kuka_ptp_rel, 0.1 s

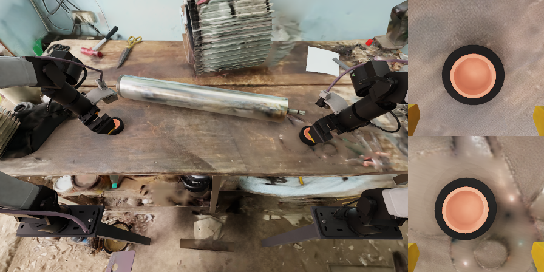R joints -1 80 46 -43 -6 -25, 263 -385 68, 22 11 -97, 43 -90 0, 94. L joints -4 92 57 -44 9 36, 306 355 67, 18 -16 -97, -65 -76 1, 94. Camera -82 2 565, 55 1 -84, 1 -100 -1

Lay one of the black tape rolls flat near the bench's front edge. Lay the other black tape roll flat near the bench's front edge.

R: PTP_REL {A1 1.10, A2 0.89, A3 -0.50, A4 1.54, A5 0.22, A6 0.89}
L: PTP_REL {A1 -0.09, A2 0.99, A3 -0.06, A4 1.09, A5 -0.02, A6 -0.10}
